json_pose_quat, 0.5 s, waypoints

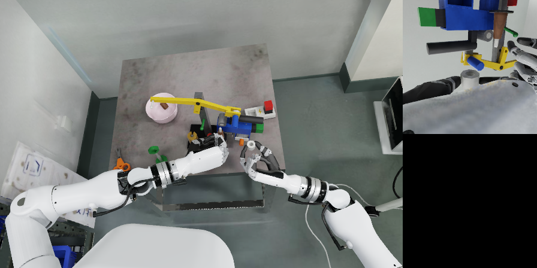R 464 -122 174, 88 46 5, -47 88 3, 22, tips -39 128 188, -45 169 207, -50 121 152, -70 125 143, -91 130 136. L 489 -17 146, 86 -20 -46, -23 -97 -1, 27, tips 22 97 202, 22 160 213, 33 118 159, 55 122 155, 77 127 151. Camera 123 -129 908, 44 18 -88, 9 -98 -15
{"right": {"position": [0.464, -0.122, 0.174], "rotation": [0.699, -0.155, 0.673, 0.185], "gripper": 0.022, "thumb": [-0.039, 0.128, 0.188], "index": [-0.045, 0.169, 0.207], "middle": [-0.050, 0.121, 0.152], "ring": [-0.070, 0.125, 0.143], "little": [-0.091, 0.130, 0.136]}, "left": {"position": [0.489, -0.017, 0.146], "rotation": [0.057, 0.848, -0.103, 0.516], "gripper": 0.027, "thumb": [0.022, 0.097, 0.202], "index": [0.022, 0.160, 0.213], "middle": [0.033, 0.118, 0.159], "ring": [0.055, 0.122, 0.155], "little": [0.077, 0.127, 0.151]}}

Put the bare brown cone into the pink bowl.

{"right": {"position": [0.463, -0.123, 0.174], "rotation": [0.699, -0.154, 0.674, 0.186], "gripper": 0.000}, "left": {"position": [0.499, -0.026, 0.144], "rotation": [0.057, 0.849, -0.103, 0.516], "gripper": 0.032}}
